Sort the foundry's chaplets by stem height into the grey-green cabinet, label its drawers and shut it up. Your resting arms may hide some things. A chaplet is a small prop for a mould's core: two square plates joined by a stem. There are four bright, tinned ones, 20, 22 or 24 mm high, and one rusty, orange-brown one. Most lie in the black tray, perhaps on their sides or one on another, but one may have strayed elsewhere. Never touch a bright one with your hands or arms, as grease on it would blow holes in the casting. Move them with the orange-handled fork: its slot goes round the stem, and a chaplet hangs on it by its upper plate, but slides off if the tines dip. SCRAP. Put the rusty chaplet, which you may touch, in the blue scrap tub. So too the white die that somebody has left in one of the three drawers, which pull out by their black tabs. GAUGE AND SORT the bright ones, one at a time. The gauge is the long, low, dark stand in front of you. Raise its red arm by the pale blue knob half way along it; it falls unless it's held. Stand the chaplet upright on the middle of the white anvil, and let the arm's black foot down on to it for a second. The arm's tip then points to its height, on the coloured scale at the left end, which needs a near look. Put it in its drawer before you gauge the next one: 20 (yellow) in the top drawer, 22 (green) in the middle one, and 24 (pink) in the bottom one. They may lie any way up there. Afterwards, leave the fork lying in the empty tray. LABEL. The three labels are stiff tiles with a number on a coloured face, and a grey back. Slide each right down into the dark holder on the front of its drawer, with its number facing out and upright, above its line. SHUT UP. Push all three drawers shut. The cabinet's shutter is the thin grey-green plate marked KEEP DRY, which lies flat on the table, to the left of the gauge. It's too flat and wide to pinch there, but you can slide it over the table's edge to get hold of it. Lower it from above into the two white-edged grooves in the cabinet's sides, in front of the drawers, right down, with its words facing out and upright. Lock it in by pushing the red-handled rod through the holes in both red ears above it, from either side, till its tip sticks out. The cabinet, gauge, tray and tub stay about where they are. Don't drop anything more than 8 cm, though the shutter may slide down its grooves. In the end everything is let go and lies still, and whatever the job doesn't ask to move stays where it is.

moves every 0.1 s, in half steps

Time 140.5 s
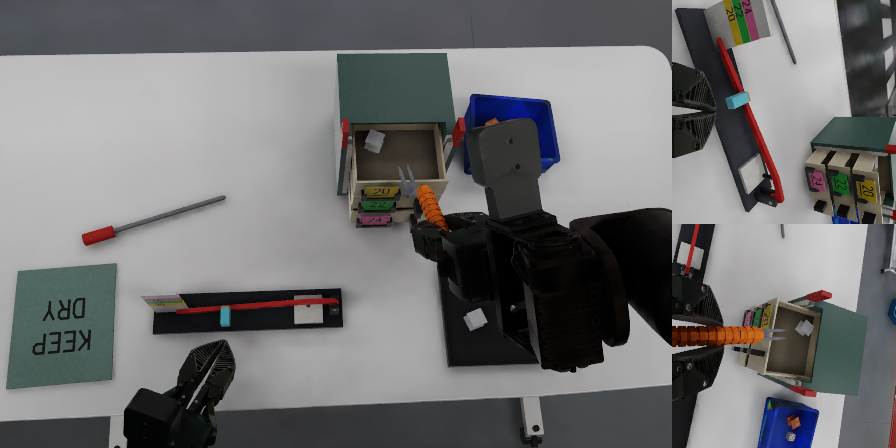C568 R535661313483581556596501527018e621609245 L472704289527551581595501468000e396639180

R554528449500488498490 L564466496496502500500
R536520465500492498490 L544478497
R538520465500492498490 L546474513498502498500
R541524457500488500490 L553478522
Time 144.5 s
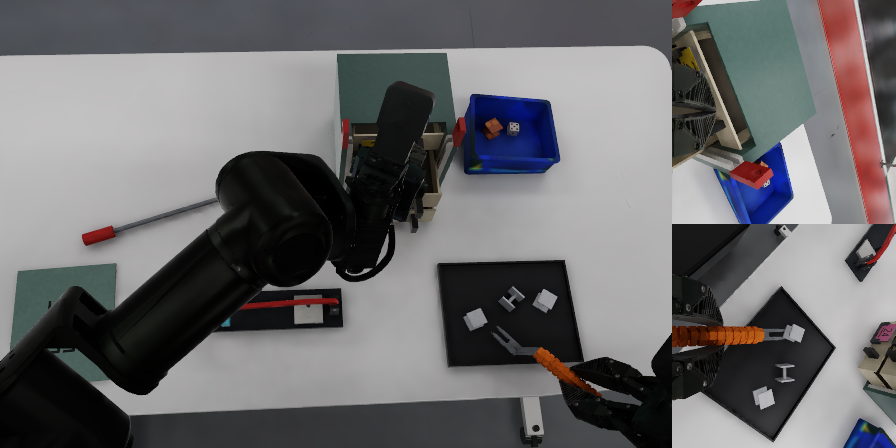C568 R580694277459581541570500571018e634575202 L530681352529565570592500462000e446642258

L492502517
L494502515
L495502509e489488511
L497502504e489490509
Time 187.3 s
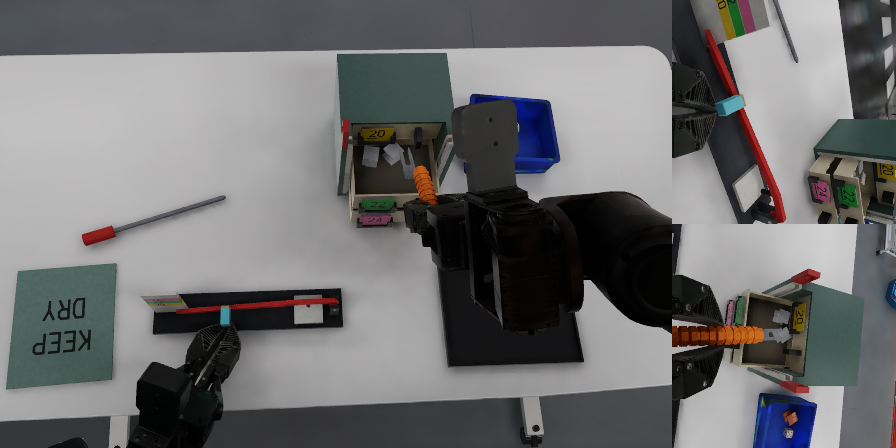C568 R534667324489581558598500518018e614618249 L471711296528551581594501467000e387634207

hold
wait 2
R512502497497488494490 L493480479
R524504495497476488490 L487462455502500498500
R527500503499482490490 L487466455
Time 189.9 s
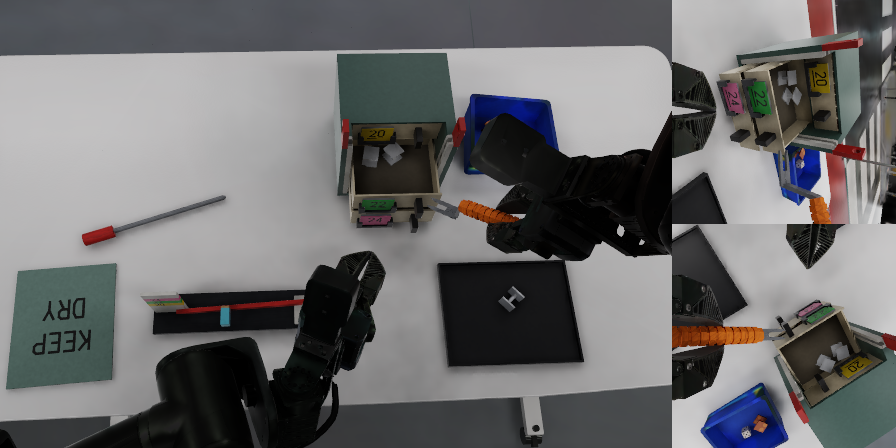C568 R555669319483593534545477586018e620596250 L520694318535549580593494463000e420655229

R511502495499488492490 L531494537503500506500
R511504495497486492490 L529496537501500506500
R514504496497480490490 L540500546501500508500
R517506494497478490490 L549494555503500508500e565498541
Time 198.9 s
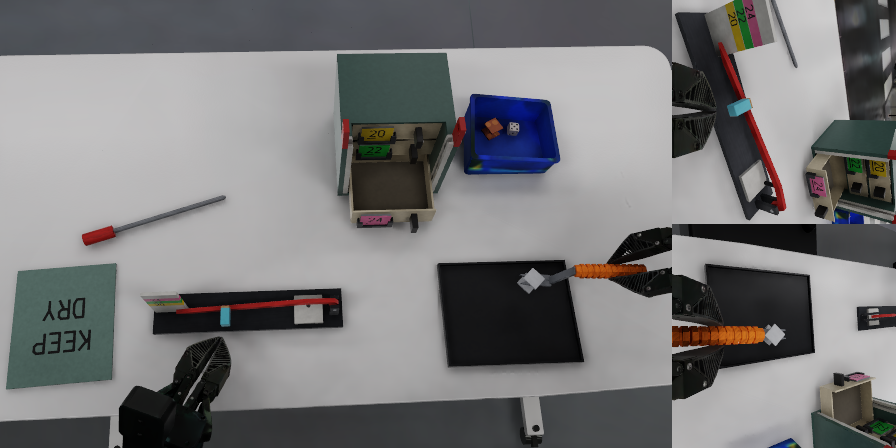C568 R597689310435576501502500600018e628600236 L469707290527550582595501468000e384629208

R500492502
hold
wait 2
R474498485500508502490 L503508510
R450498468500518502490 L506514519
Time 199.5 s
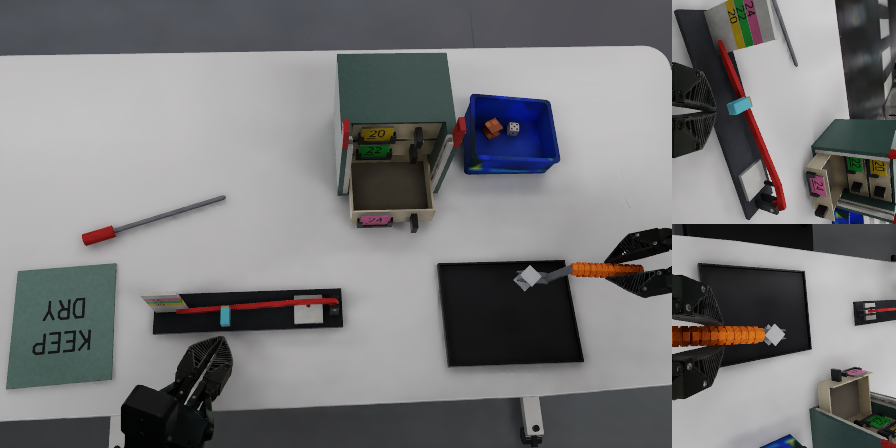C568 R594689309435576505507500600018e630598233 L470708291528550582595500468000e384630208

R436496455500518500490 L507516525
R454494467500510500490 L502508518
R452492469500512502490 L502506516
R446496466500518500490 L502510518
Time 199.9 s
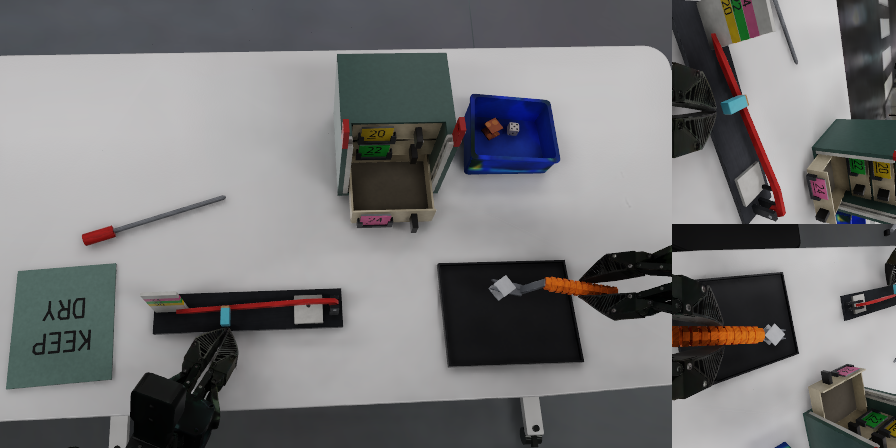C568 R584688303437576513519500598018e634594221 L471710294528550582595500468000e386632210

R432494456498518500490 L504510520
R452494471500512502490 L502506514
R454494471500512502490 L499496508
R448498466500518500490 L497490504
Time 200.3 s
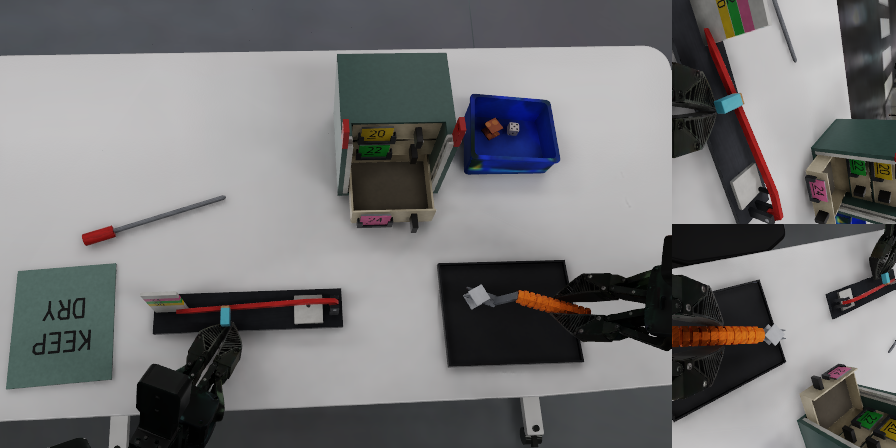C568 R574688297439576520531500595018e635592213 L472710296528550582595500468000e387633210

R432496456498518500490 L496484502
R454498465498512500490 L494490503
R454498465498512500490 L498478502
R447500464500518500490 L500462502
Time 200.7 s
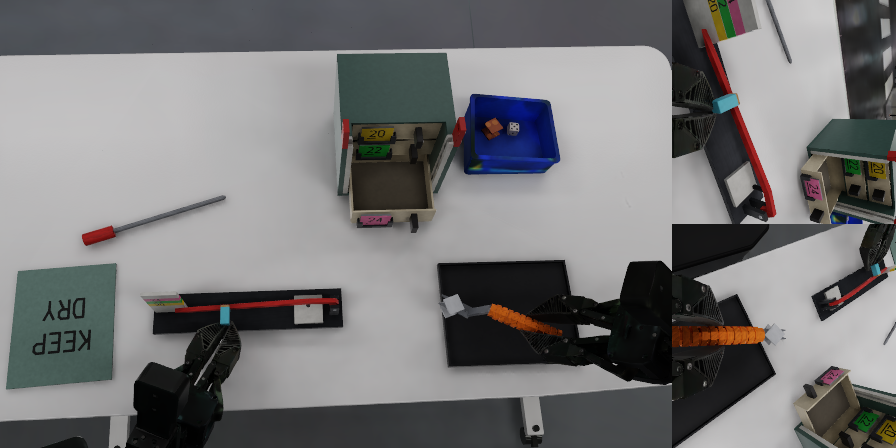C568 R564687291442577528543499590018e636591208 L472706296528551582595500468000e386632211

R434498454498518502490 L505450505
R456500465498512500490 L503466506
R456500465498512500490 L504466503
R447500462498518500490 L506462501
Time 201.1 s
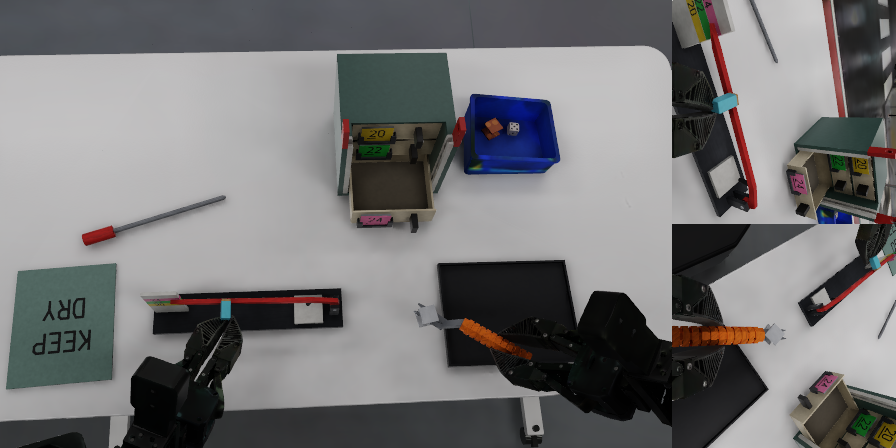C568 R555687284446577535554499584018e636591206 L473699296527551582595500468000e384629211

R434498452498518500490 L513452505
R454500465498510500490 L509468505
R450502468498510502490 L500486504
R442504471498518500490 L496498502
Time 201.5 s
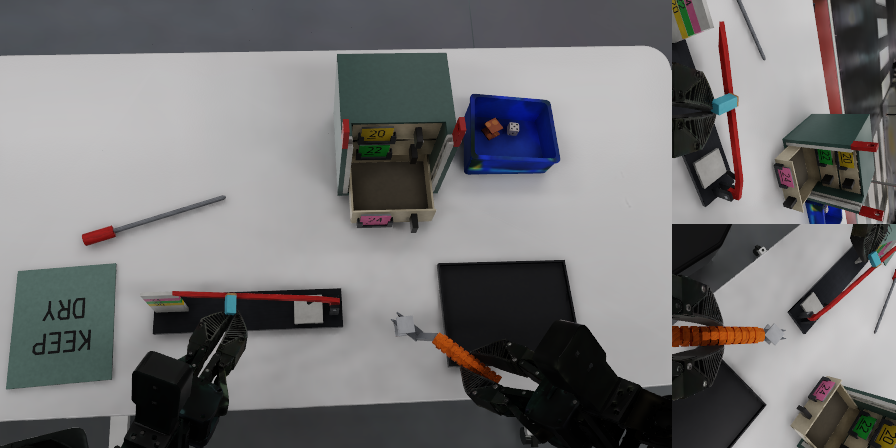C568 R545687279452577541564499577018e635593210 L475694296528550582595500468000e383628212

R433504460496516502490 L496500502
R432508470498516500490 L496500502
R427512477498520500490 L496500502
R422512475496518502490 L496500502
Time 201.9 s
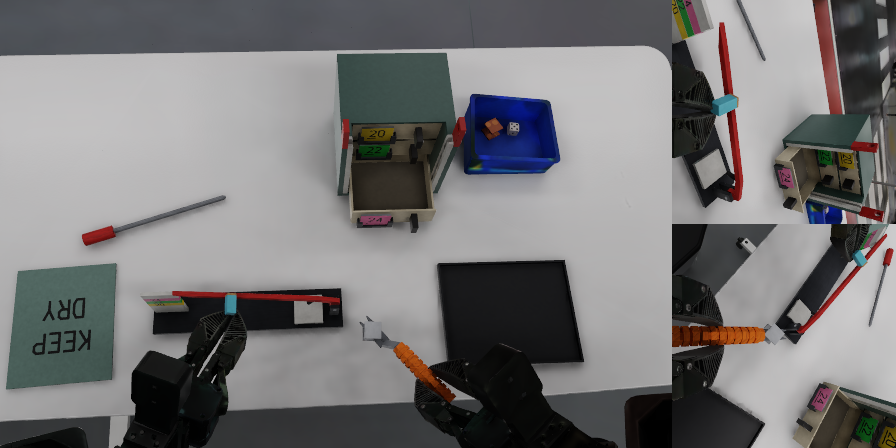C568 R532688275459577549575499566018e632599224 L475693296528550582595500468000e383628212

R441512477496512502490e473554560
R452514486498510500490e471556546
R457514495498514500490
R459514497498510502490
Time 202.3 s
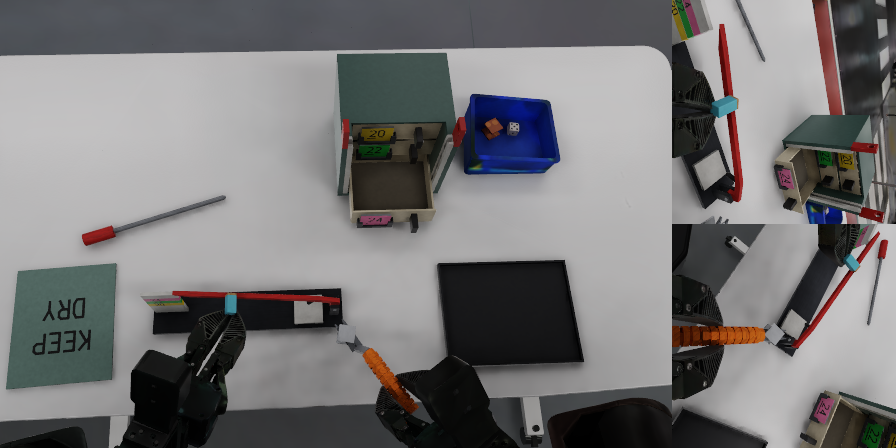C568 R524689274463578551581499559018e627608235 L474693297528550582595501468000e383627212

R469512498498508502490
R478510499498508500490
R480506498
R482506500500504500490
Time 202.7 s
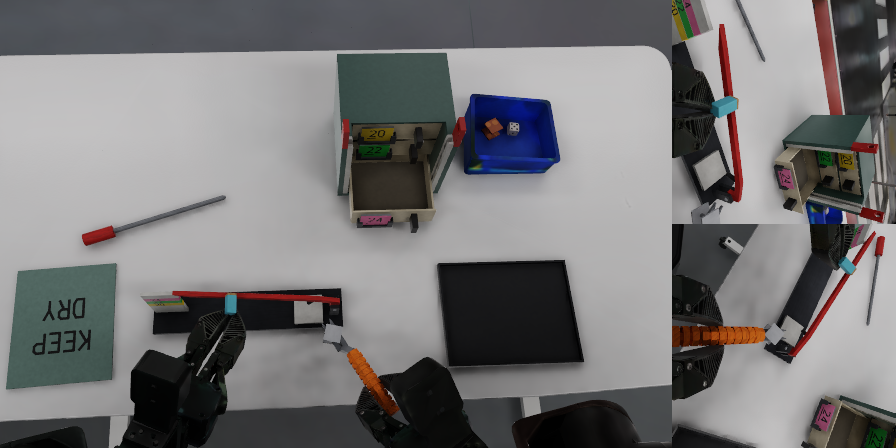C568 R518691274465578553583500555018e622613240 L474693297528550582595501468000e383627212

R486506502500506500490
R486506500
R484506500498504500490
R490506501
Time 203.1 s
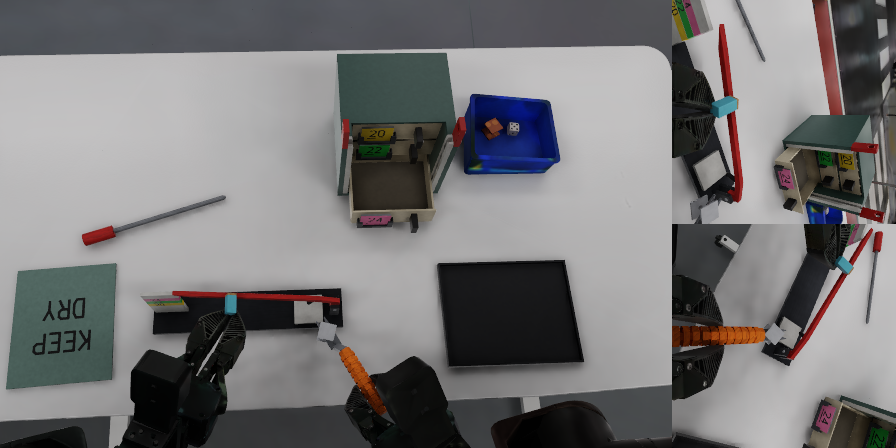C568 R515692274467578554585500552018e619616244 L474693297528550582595501468000e383627212

R494504499
hold
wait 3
R495502509
R488502518
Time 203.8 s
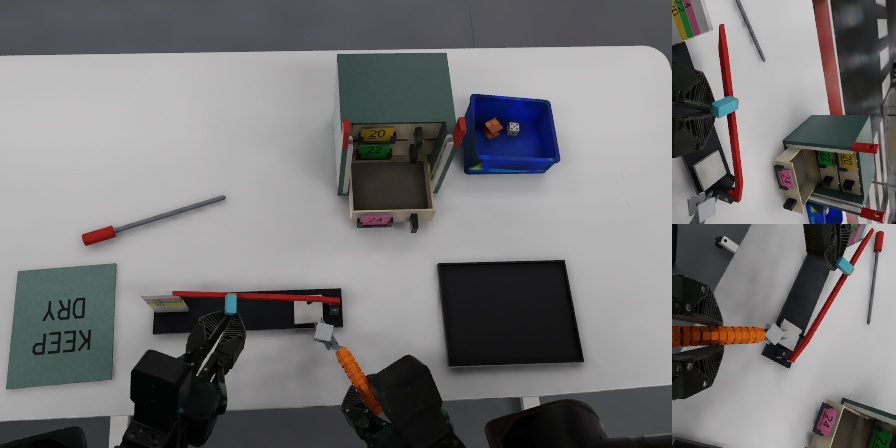C568 R514693275467578553586500552018e618617245 L474693297528550582595501468000e383627212

R483502526
R483502526
R488508520
R492516515
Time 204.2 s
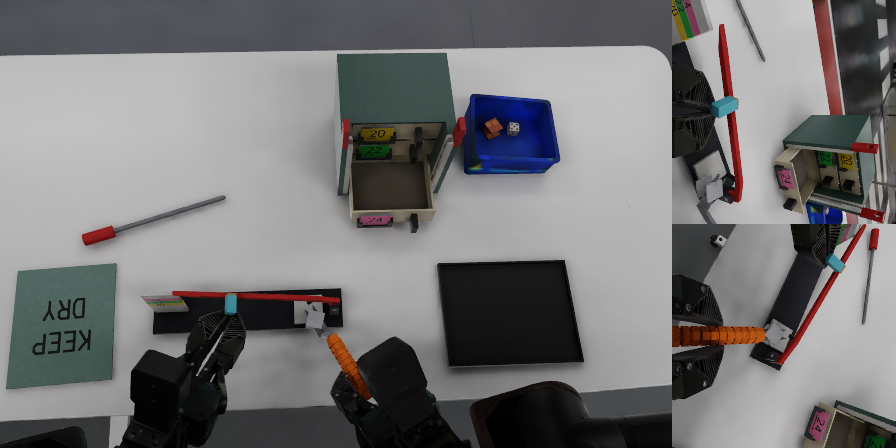C568 R512694279467578553586500552018e615618248 L474693297528550582595501468000e383627212

R492512517
R490506517
R490502521
R491500523
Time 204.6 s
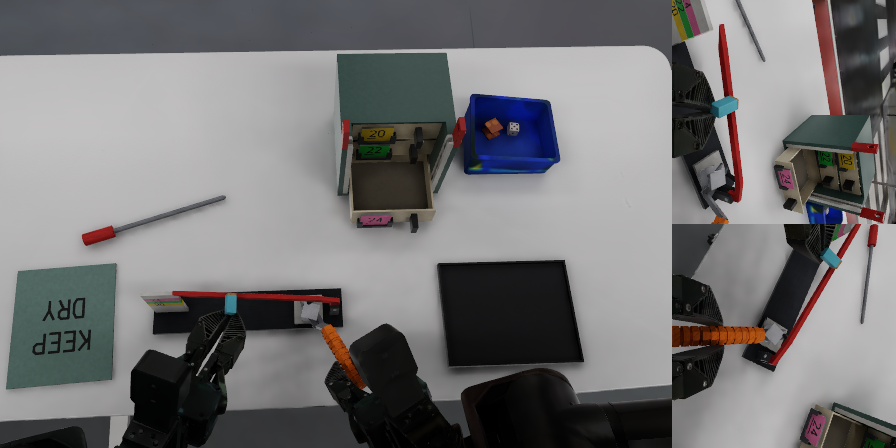C568 R510696282467578553586500552018e613619250 L474693297528550582595501468000e383627212

R496510515
R497518506
R507516487
R513508474
